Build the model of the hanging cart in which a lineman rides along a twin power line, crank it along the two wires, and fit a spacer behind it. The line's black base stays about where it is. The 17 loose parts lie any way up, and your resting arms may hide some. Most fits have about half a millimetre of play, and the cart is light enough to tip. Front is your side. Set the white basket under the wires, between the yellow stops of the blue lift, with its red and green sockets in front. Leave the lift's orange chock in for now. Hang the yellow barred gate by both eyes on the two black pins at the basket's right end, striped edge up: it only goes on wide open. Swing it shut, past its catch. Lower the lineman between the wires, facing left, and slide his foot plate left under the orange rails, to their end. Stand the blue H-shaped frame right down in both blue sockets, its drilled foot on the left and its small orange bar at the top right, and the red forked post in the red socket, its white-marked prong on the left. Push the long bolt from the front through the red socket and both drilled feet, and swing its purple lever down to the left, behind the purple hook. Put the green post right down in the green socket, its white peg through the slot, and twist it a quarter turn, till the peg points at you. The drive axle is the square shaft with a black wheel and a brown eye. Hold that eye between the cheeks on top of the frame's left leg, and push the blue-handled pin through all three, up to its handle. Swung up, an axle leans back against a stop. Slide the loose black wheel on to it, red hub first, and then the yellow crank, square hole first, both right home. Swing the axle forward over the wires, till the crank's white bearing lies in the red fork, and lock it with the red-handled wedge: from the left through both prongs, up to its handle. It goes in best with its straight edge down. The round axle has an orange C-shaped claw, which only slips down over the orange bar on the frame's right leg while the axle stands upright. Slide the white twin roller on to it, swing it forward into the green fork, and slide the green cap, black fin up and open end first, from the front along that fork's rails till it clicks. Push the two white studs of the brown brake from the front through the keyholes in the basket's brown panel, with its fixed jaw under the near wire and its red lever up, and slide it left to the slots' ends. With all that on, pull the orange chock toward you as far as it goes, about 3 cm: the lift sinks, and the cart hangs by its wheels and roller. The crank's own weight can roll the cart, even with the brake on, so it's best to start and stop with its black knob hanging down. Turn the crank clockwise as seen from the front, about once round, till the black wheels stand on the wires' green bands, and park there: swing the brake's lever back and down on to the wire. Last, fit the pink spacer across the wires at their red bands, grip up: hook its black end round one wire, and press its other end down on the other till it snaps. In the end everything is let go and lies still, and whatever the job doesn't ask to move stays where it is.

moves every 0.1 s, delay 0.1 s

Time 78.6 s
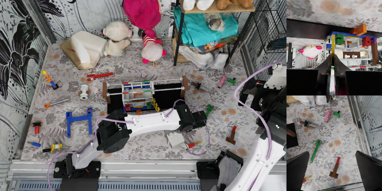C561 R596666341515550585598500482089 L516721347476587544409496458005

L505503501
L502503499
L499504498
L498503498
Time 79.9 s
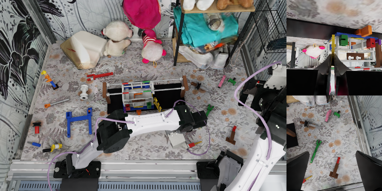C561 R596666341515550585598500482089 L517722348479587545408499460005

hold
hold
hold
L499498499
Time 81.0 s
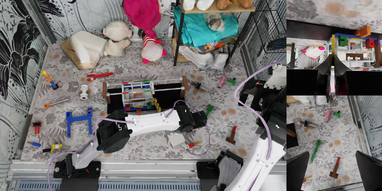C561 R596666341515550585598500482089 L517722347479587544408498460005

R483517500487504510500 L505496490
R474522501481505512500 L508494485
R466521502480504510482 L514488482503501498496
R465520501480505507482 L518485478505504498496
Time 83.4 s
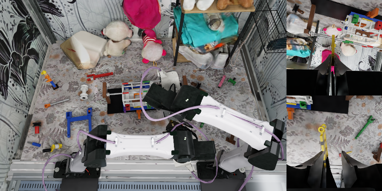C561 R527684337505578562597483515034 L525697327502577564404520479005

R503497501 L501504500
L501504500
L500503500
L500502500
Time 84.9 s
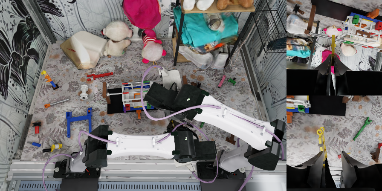C561 R527683338505576564598483513032 L526698327501577564404519479005

R477527503500491500492
R488530507498494497500
R496529506497496495500
R499525504496497495500
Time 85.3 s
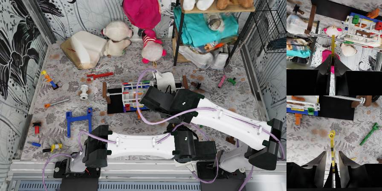C561 R522687339499575566597485518024 L526698327501577564404519479005

R500521502496497495500
R499519500496497496500
R499517499496497496500
R498517498497497496500
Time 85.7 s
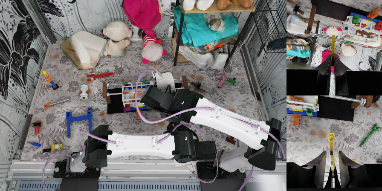C561 R522688340499575566597485518023 L526698327501577564404519479005

R499516498497498496500
R499516498497498496500
R499514498497498496476
R498510499497498497476
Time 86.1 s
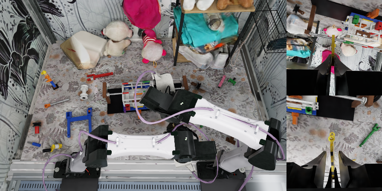C561 R522690340500576565597483519018 L526698327501577564404519479005

R498506499498499499486
R499503500
R499502500
R499502500
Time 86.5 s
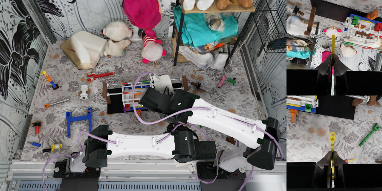C561 R522692340500577564596482521004 L526699327501578563404519479005

hold
L500498501
L500498501
L500498501
L500498501
L500498501
L500498501
L500498501
L500498501
L500498501
L500498501
L500498501
L500498501
L500498501502500499518
L500498501502500499518
L500498501501500499516
R502495500 L499503498
R504491500 L499505496496501500500
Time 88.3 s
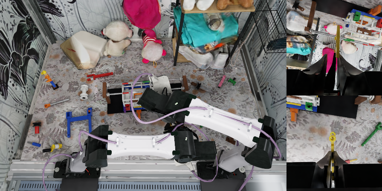C561 R521695340501578562596482521004 L525697328501575566404520479021

R504491500 L499505496496501500500
R504491500 L499505496496500500500
R502491503 L499504496496500500500
R500491507502498500496 L499503497497500500500
R498492517 L499502497
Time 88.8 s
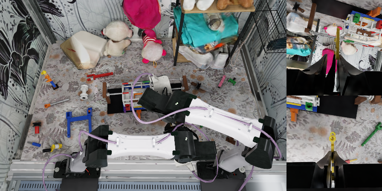C561 R521694340501578563596482521004 L526698327501576565404520479021

R495492526502498500496 L499501498
R491492530
R487496529
R486500522500497500496
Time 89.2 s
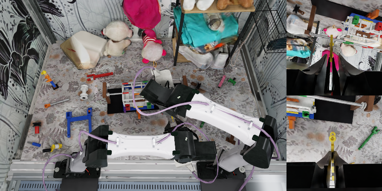C561 R522692347502577564597482519004 L526698327501577564404519479021

R488500516
R490499510
R491497507
R492497505
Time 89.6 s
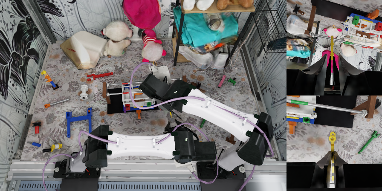C561 R521693350502577563596481519004 L526698327501577564404519479021

R492498505
R492498505
R492498505
R493499504
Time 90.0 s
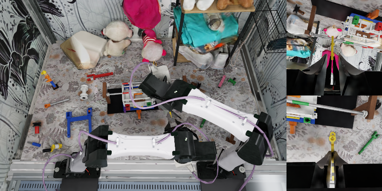C561 R520693351501577563596482520004 L526698327502577564404519479021

R496500503
hold
hold
hold
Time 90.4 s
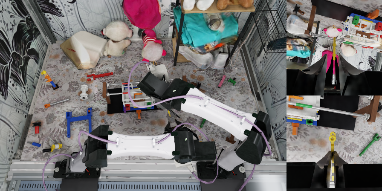C561 R519693352500577564596482521004 L526698327502577564404519479022

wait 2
R485506505498488505496 L494500497499498498500
R471512509497476510496 L489501493498497496500
R470529516494463511496 L474501490495491491500
R476546518492454510496 L464500489492486486500
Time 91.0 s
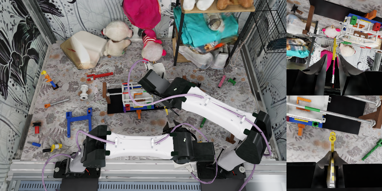C561 R515694354490578562594487531004 L523699326501577564405520477022

R490551515491457507496 L460499495489483482500
R495546511491461506496 L463499500487482480500
R496537507493471504496 L469502505485481477500
R498535503492479501496 L473506510483478475500
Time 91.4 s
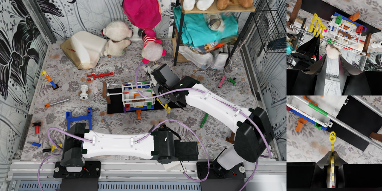C561 R516708361469583546580496560004 L510696323505581558413531463022

R501529499494487499496 L471506517480474470500
R502522496495492499496 L469503520478470464500
R502515494497495500496 L466498524478469460512
R501511493497496500496 L467493525479469457512
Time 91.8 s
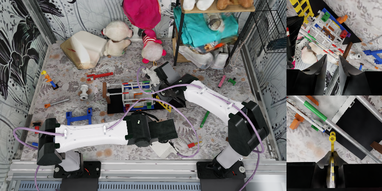C561 R516714363465585539572498569004 L496696330514587547437545436023

R502511493497497500496 L471490524481471455521
R502511492497498500496 L476490523482472455514
R502511492497498500496 L480488522483475453522
R502511492497499500496 L483485522485476451513
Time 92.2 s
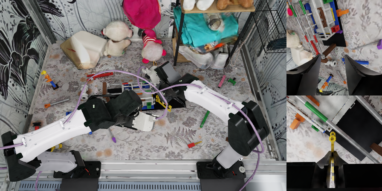C561 R516714364464585538571498571004 L479691339534583544486550415047

R502510493497499500496 L485481520488479449522
R501505496 L487475519491481448514
L490470516496485448522
L491467515499488448513
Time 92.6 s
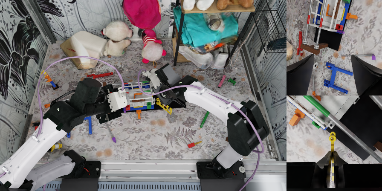C561 R517717362464586536570500571004 L465687345553567552535538415073

L491466510504492449515
L489463507508494449507
L488469499513496453505
L487475493517498457500
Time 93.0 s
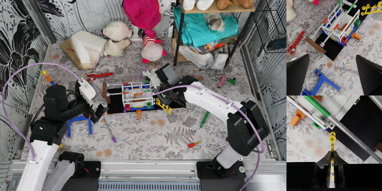C561 R517717362463586536570501571004 L453681348564531571571513430089

L490488492516499468500
L491497493515499476500
L496502496509501486500
L497508498504501492500
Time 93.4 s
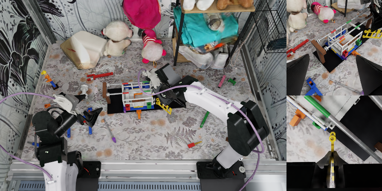C561 R517717362463586536570501571004 L447683345561504579579502439089

L499501500502502496500
L500498502502502499500
L501496502
L500496502
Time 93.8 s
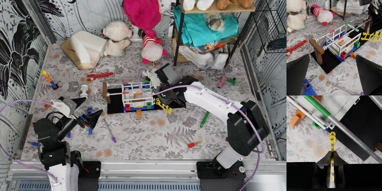C561 R517717362463586536570501571004 L447685344561499579579499439089

L500497502
L500497503
L500498503
L499499503
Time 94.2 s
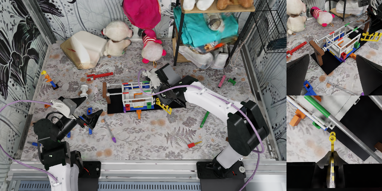C561 R517717362463586536570501571004 L447684345562498578578501438089

hold
hold
hold
hold
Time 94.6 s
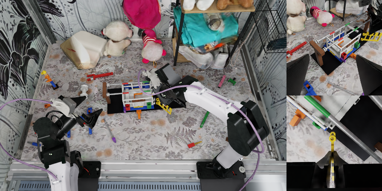C561 R517717362463586536570501571004 L447685345562499578578500438089

R499500500
R498499501
R495499503
R493498505
R491498507
R489498509
R486496510
R485495510
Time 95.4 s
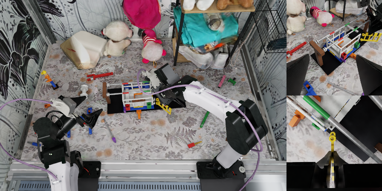C561 R516718363464586535570501571004 L447684345562499578578501438089

R486494508
R489495506
R490495505
R491495504
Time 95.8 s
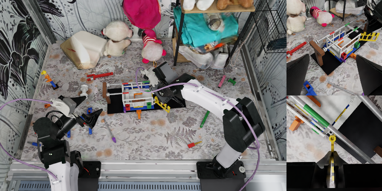C561 R515718364463586535570501571004 L447684345562499578578501438089

R491495504
R491495503
R491495503
R492496502
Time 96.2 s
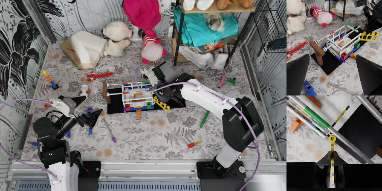C561 R514717365463586535570501571004 L447684345562499578578501438089

R496498501
hold
hold
hold
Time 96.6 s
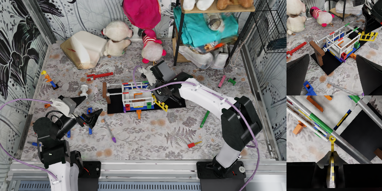C561 R512717365463586536570501571004 L447684345562499578578501438089

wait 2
R500500501
R500501501
R500502501
R500503500
R499504500
R499505500
R499506500
R499507500
R499508500
R500509500
R500509499
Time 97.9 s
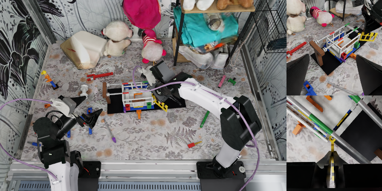C561 R512717365463586536570501571004 L447684345562499578578500438089

R501510498
R501510498
R501510498
R501510498
R501510498
R501508498
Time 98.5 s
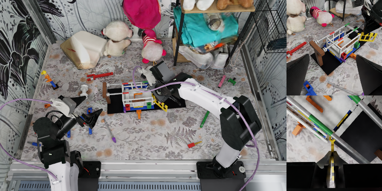C561 R512718365463586536570501571004 L447684345562499578578500438089

R501505499
hold
hold
hold
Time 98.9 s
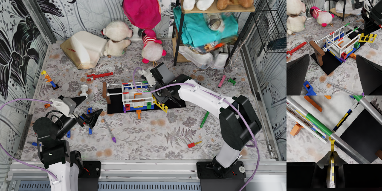C561 R512719365463586536571500571004 L447684345562499578578500438089

hold
R500502500
R500505501
R501506501
R501507501500501500496
R501505501
R501502500
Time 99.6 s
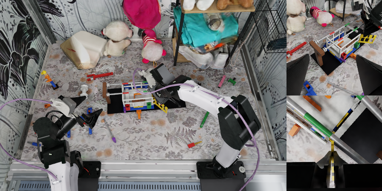C561 R512721365463586536571500571004 L447684345562499578578500438089

R501502500
R501502500
R501502500
R501502500
R501502500
R501502500
R501502500
R501502500
R501502500
R501502500
R501502500
R501502500500500500515
R501502500500500500515
R500502500500500500513
hold
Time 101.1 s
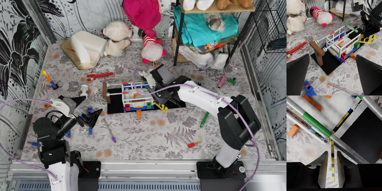C561 R512722365463586536571500571018 L447684345562499578578500438089

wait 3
R501497498
R502495497499500499500
R505490495
R507485493498500498500
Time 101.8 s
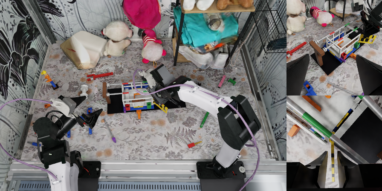C561 R512722365463586536571500571018 L447684345562499578578500438089

R507478494500500499500
R506471496
R508463500509503498500
R511456503516506496500
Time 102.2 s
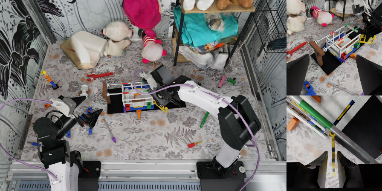C561 R515722363467588533571501571018 L447684345562499578578500438089

R512451500530511494500
R511450495540514494500
R511458482547518496495
R511463478551521499495
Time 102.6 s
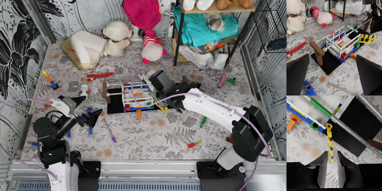C561 R516712359473579555574480565018 L447684345562499578578500438089

R507475484549523504492
R504484490546523508500
R502493500538521510495
R502498505531518511500
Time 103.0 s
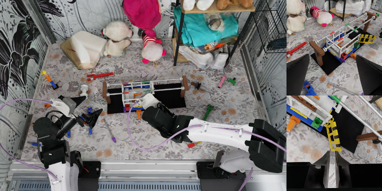C561 R515711349481551584577455545009 L447684345562499578578500438089

R500501509523515510500
R499502508519513510500
R499501508516511509494
R499501506514509507494
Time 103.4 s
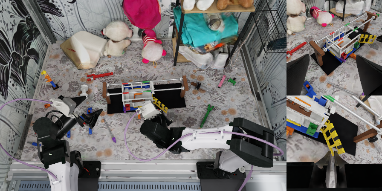C561 R514716350488532594584453527003 L447684345562499578578500438089

R501502506512508505500
R502502505511507504500
R505503504509506501500
R507504503507506499500
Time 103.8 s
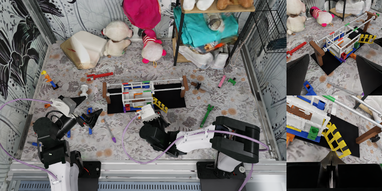C561 R513720351492522597587455518000 L447684345562499578578500438089

R508502502505505497500
R508501501504504496500
R508499500503504496500
R508499499502503496500
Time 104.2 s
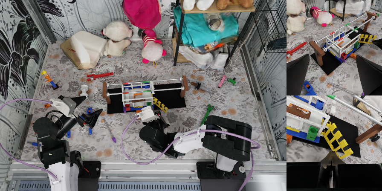C561 R513722352494520598588454515000 L447684345562499578578500438089

R507499499502503496500
R507499499502502497500
R507499499502502497500
R507499499501502497500
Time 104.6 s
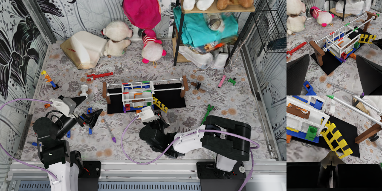C561 R514722352495519598588454514000 L447684345562499578578500438089

R505499499501502497500
R504499500501502498500
R503500500
hold
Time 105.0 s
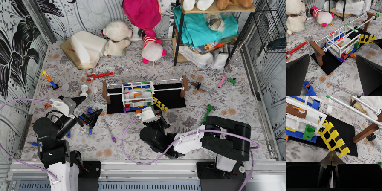C561 R515721352497518598587452512000 L447684345562499578578500438089

hold
hold
hold
R496498503500494501500
R493495506500489503500
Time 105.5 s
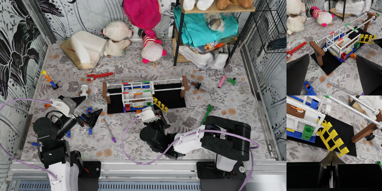C561 R515721352497517598587451511000 L447684345562499578578500438089

R493493513500484503500
R491490520501482505500
R490486525502481507500
R487483525503480508500
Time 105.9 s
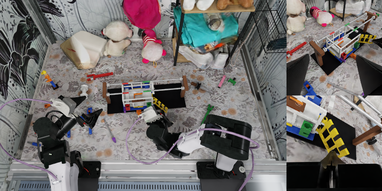C561 R518724356488520597582447521000 L447684345562499578578500438089

R481484524503479509500
R477484523503478508500
R472485521503474508500
R469489518503471507500
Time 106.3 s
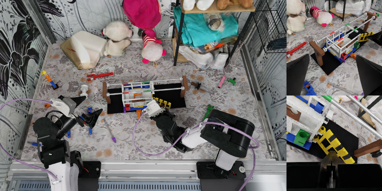C561 R517723362476520595580449531000 L447684345562499578578500438089

R472496515502466505500
R475502513502463503500
R477500511502461503500
R474495509502461504500
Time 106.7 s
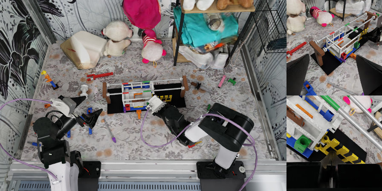C561 R515727369455523586571451550000 L447684345562499578578500438089

R471488508503462506500
R469483508504465507500
R474479512506474507500
R480475516508484506500
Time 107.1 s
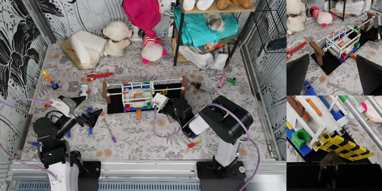C561 R514731373435527571556453569000 L447684345562499578578500438089

R484476511507490505500
R487479508506493505500
R488481506505494505500
R490482506505495505500
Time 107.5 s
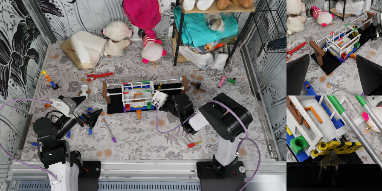C561 R512729375429525566551453572000 L447684345562499578578500438089

R491482506505495505500
R491482507505495504500
R492483506505496504500
R493486504504497503500
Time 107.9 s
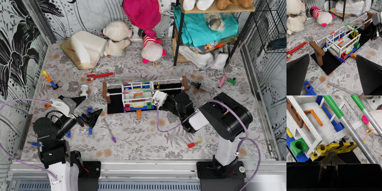C561 R511728376427523565550453573000 L447684345562499578578500438089

R496491501503498502500
R498495500
R499495501
R500497501
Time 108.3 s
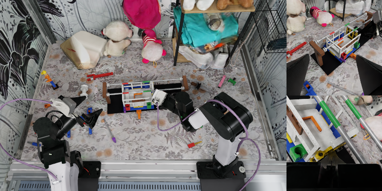C561 R509725376425520563549452573000 L447684345562499578578500438089

hold
hold
hold
R502499499 L495495509504497500500
R503499498 L489489517508493501500
